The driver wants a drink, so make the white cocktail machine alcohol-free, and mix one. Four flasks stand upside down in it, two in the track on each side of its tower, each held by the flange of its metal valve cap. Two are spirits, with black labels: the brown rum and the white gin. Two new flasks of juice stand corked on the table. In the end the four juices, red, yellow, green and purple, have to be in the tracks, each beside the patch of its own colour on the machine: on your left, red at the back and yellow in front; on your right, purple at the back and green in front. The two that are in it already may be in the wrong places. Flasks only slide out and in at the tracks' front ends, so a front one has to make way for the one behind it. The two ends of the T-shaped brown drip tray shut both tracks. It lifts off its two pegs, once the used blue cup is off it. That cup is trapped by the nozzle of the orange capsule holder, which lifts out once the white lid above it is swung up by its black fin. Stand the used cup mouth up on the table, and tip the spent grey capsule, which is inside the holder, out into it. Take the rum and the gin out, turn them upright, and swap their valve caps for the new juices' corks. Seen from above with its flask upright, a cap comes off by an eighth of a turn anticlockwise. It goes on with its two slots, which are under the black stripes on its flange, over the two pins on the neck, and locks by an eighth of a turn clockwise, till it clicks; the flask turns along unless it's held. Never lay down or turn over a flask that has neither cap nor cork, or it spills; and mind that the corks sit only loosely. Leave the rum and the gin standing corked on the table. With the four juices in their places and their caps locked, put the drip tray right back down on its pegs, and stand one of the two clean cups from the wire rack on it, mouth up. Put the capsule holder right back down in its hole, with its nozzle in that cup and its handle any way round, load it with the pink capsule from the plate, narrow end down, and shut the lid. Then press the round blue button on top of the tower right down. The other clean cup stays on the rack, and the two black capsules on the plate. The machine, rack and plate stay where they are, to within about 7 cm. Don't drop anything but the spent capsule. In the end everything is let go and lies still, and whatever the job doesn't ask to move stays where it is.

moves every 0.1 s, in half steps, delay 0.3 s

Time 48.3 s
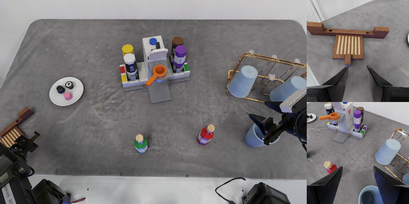C562 R574627309456561566583500556058 L387668298457571555565482574038

L600478587536480433500
L595476584531478436500
L595476584528478439500
L596474583525478439506
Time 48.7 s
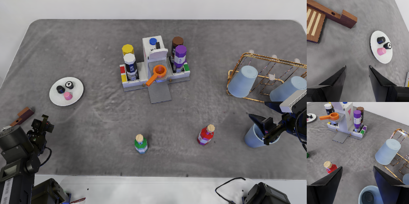C562 R574627309456561566583500556058 L407666314483567572544440567045

L597474581525478439506
L597474581524478434506
L599474580522478433500
L602472577521478426500
